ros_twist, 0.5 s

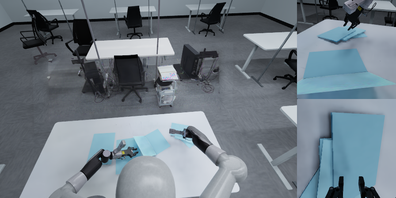R 612 -318 64, 53 -3 -85, 83 -16 53, 28. L 446 111 59, 36 -83 -42, -91 -42 5, 25. Camera -45 -22 1183, 70 2 -71, 1 -100 -2

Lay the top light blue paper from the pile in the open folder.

right_twist: {linear: {x: -0.004, y: 0.090, z: -0.011}, angular: {x: 0.08, y: -0.04, z: 0.02}}
right_gripper: {position: 0.028}
left_twist: {linear: {x: 0.000, y: 0.000, z: 0.000}, angular: {x: 0.00, y: 0.00, z: 0.00}}
left_gripper: {position: 0.024}
